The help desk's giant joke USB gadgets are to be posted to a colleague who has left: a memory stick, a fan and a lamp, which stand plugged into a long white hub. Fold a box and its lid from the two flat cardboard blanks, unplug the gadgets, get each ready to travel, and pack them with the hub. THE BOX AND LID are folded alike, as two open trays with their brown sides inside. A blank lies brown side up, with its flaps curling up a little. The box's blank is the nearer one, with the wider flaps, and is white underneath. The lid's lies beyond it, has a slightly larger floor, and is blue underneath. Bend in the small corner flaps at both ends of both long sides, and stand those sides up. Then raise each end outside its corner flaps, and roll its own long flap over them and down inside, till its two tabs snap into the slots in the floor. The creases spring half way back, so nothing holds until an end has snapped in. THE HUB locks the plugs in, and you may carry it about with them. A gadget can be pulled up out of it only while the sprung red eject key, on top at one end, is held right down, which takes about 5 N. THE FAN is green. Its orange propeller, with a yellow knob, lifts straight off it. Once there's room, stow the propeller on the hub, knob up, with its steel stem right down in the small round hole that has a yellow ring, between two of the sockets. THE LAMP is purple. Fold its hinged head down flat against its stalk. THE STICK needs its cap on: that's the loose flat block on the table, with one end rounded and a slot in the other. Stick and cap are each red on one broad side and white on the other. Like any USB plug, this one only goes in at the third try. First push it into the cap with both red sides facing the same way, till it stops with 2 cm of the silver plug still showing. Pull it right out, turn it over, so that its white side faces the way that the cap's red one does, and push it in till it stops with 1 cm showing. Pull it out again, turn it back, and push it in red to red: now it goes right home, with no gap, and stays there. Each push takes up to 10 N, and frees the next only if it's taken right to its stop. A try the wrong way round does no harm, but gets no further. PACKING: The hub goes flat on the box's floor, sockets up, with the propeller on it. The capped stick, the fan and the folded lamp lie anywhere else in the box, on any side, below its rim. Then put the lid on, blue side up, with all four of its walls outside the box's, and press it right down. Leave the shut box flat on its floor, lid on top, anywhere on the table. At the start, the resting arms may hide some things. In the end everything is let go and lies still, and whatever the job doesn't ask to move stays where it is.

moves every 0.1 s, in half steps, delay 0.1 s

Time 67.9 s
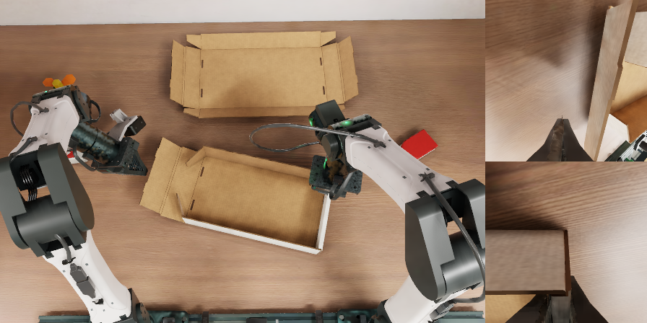C570 R546713311502600492597496477009 L444711321556581483580442483000

L518530501500504492500
L520530500498504493500
L520530500498504493500
L517524500500504494500
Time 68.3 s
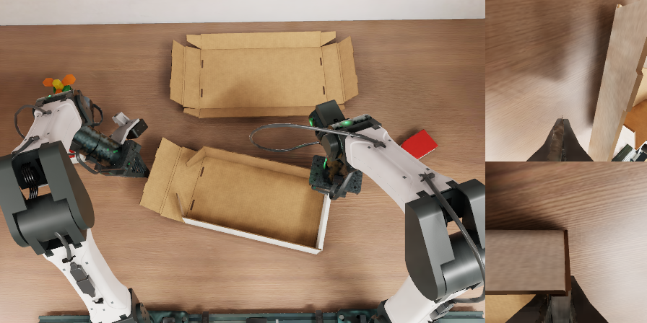C570 R546713311502600492597496477009 L444713321557581483579441483000

L516518501500504494500
L514516503500504494500
L513514504500504494500
L513514504499504496500
